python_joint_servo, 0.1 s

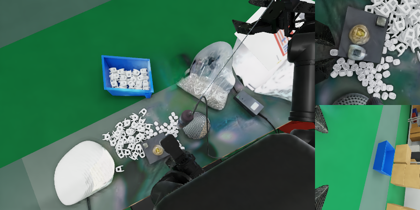R joints -4 -11 -33 -95 20 29 65, 496 -432 237, 76 32 -56, 39 -92 -1, 95. L joints 15 9 -50 -98 58 23 71, 149 -25 22, 26 5 -96, 18 -98 0, 25. Camera 171 38 981, 20 -10 -98, -45 -89 0
right.servo_j([-0.078, -0.196, -0.583, -1.660, 0.351, 0.507, 1.142])
right.gripper.move(0.095)
left.servo_j([0.262, 0.158, -0.878, -1.718, 1.012, 0.394, 1.240])
left.gripper.move(0.025)

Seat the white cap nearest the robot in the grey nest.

left.servo_j([0.237, 0.172, -0.906, -1.700, 1.026, 0.368, 1.241])
left.gripper.move(0.023)
